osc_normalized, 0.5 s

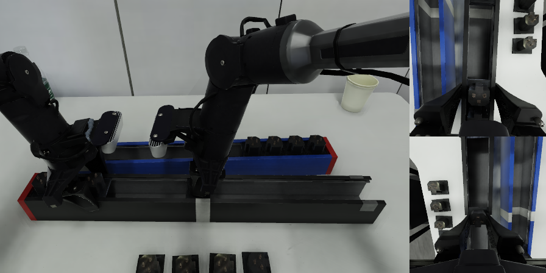R 316 2 76, -1 22 -98, 100 -2 -2, 32. L 320 182 54, -2 -29 -96, -100 1 1, 62. Camera 8 -5 435, 76 -1 -65, -1 -100 0

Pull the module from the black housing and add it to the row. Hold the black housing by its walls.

[-0.015, -0.379, 0.001, 0.000, -0.003, 0.005, 0.59, -0.007, 0.005, 0.028, -0.003, -0.002, 0.014, -0.01]
